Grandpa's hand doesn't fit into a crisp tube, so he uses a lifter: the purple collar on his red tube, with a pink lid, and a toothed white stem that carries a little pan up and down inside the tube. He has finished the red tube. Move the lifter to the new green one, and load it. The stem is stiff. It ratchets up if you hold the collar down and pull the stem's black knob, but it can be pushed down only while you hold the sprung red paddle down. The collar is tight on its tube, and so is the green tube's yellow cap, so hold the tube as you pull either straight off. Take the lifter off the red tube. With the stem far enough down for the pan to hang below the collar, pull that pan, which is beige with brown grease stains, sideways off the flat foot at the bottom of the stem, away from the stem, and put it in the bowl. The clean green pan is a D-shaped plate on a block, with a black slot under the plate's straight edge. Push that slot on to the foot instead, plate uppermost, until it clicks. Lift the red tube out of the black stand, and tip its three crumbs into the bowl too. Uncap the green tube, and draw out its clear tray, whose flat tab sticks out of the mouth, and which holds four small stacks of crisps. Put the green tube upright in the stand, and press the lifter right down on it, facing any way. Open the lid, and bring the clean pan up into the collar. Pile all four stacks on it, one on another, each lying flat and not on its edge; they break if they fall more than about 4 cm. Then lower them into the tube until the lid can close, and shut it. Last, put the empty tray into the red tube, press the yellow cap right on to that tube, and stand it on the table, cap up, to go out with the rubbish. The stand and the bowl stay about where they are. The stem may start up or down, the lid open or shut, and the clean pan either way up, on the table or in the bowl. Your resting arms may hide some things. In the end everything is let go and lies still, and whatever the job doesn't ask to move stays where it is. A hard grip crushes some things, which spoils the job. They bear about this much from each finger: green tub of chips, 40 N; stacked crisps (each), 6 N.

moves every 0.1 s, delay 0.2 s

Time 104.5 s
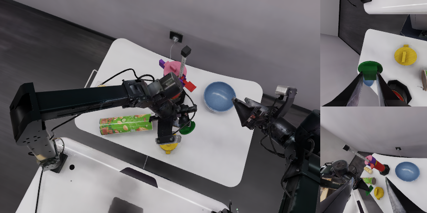C573 R559652304444533576570567523074 L526685287560576474422562501029

L513527495516511509490
L514527495517511509490
L514527495517511509490
L513528495516511510490
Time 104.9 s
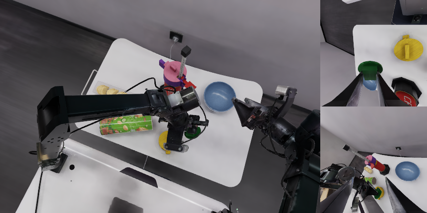C573 R559652303444533576570567523074 L532696285548586483417551524029

L513527495516511510490
L512527495516510510490
L512527495516510510490
L512527496517511510490
